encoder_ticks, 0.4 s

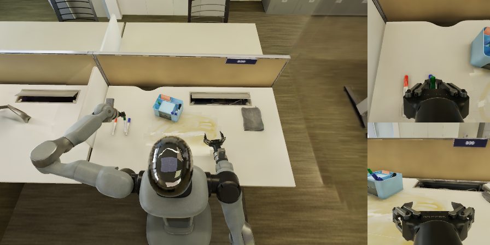R joints -106 73 32 128 13 -15 -1, 419 -225 101, 95 13 -28, 14 -99 0, 102. L joints -53 -12 106 -102 -118 41 -25, 528 394 125, 47 -7 -88, -7 -100 4, 16. Camera -167 -44 1301, 48 1 -88, 2 -100 0
846,2875,2414,3504,2200,1878,2038,102,1448,1916,3256,886,704,2520,1766,16

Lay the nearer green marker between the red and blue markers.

846,2875,2414,3504,2200,1878,2038,102,1404,1755,3451,1034,622,2492,1860,0
